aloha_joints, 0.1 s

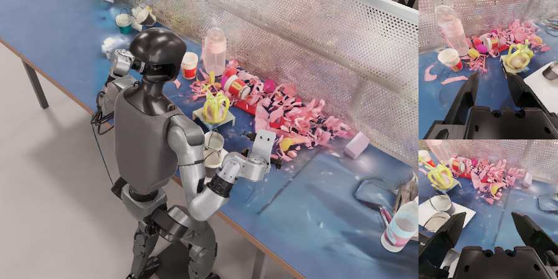R joints 10 -38 -67 -49 16 73 83, 177 -270 200, 73 35 -59, 42 -91 -3, 82. L joints -10 39 49 -47 1 81 -81, 233 242 183, 77 -41 -49, -45 -89 5, 48. Camera -462 -707 1116, 46 48 -74, 72 -69 0
[-0.172, 0.673, 0.857, -0.828, 0.022, 1.420, -1.421, 0.58, 0.176, -0.657, -1.165, -0.857, 0.277, 1.276, 1.451, 1.00]

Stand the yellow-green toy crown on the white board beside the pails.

[-0.180, 0.518, 0.692, -0.856, -0.120, 1.215, -1.271, 0.58, 0.176, -0.656, -1.165, -0.857, 0.277, 1.276, 1.451, 1.00]
